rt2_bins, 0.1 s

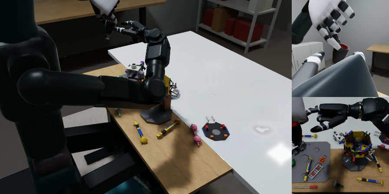R 393 134 393, -56 82 14, 82 57 -4, 61, tips -25 37 215, -19 113 209, -28 67 143, -46 80 131, -69 90 130. L 373 166 404, 34 17 -93, 59 -81 6, 43, tips 5 61 219, 0 123 214, 16 74 153, 34 84 140, 58 94 142. Camera -34 -789 747, 42 69 -58, 85 -52 -1

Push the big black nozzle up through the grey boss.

0 128 129 128 128 127 128 76 128 128 128 128 128 128 128 128 128 128 128 128 128 128 128 128 128 128 128 128 128 255 128 128 128 128 128 128 128 128 128 128 128 128 128 128 128
